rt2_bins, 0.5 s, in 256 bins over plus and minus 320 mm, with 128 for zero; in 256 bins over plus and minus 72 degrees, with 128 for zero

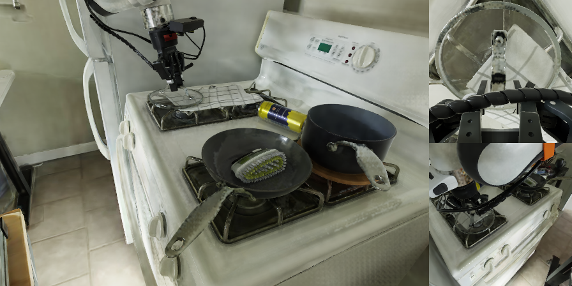R 591 316 84, 14 -22 -97, 84 54 0, 34. Camera 234 -362 354, 51 68 -53, 81 -58 4

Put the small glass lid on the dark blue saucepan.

0 128 128 128 128 128 128 255
